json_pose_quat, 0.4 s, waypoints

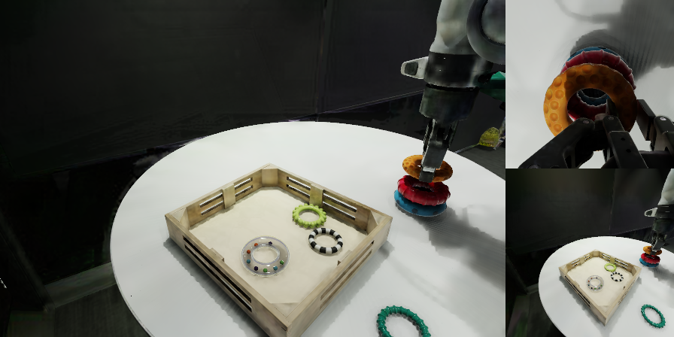R 524 34 94, -1 -1 -100, -50 86 -1, 25. Camera 281 549 376, 77 -42 -49, -50 -86 -4
{"arm": {"position": [0.524, 0.034, 0.094], "rotation": [0.005, 0.260, -0.965, 0.004], "gripper": 0.025}}

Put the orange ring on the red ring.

{"arm": {"position": [0.515, 0.036, 0.095], "rotation": [0.002, 0.265, -0.964, 0.002], "gripper": 0.000}}
